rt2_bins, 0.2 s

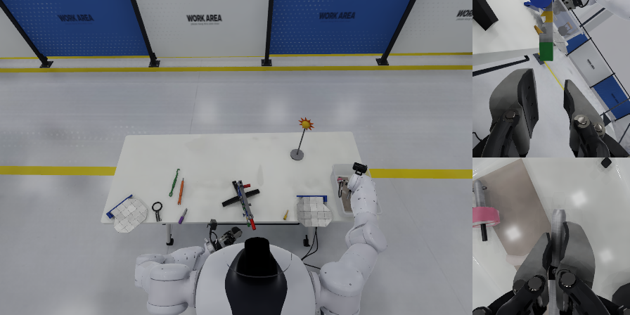R 564 -569 41, 43 -22 -87, -45 -89 0, 11. L 313 50 37, 51 -85 13, -56 -21 80, 23. Camera -94 26 1335, 55 3 -84, 2 -100 -3

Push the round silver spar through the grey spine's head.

0 128 128 135 128 128 128 255 128 128 128 128 128 128 204
